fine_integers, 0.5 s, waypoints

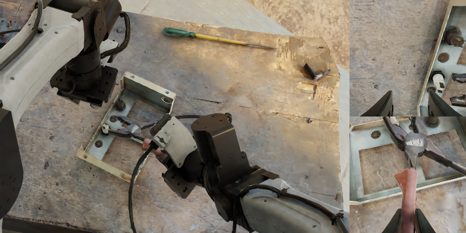R 286 -34 52, 48 55 -68, 78 -63 3, 13. L 385 112 93, 3 9 -100, -26 -96 -9, 33. Camera 7 -12 759, 46 -6 -89, -2 -100 5
28647,-3381,5154,-23586,-11503,-10472,1266,38496,11233,9335,-30266,3987,-249,3330

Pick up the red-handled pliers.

28410,-2722,3315,-23858,-11359,-9916,0,38491,11235,9261,-30262,3988,-219,3422
